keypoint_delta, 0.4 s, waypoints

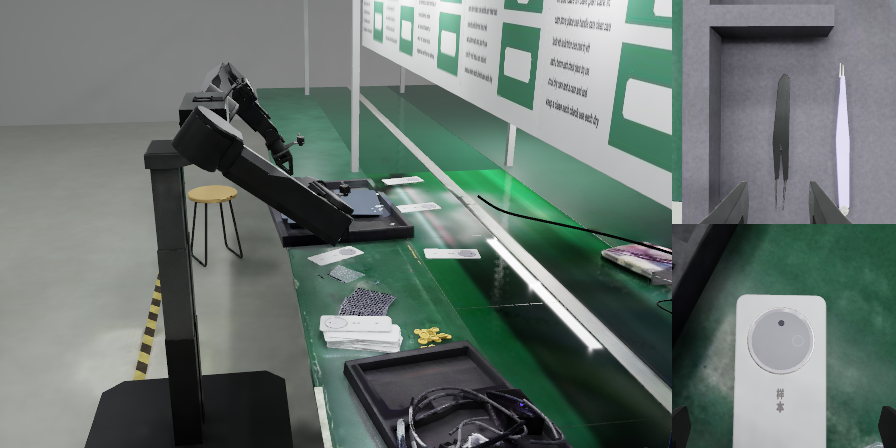R 0 721 1920, 40 87 28, 61 -2 -79, 93. L -176 693 2482, 42 91 9, 21 0 -98, 29. Camera 806, 0 34 94, 100 0 0

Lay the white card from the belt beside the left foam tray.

done
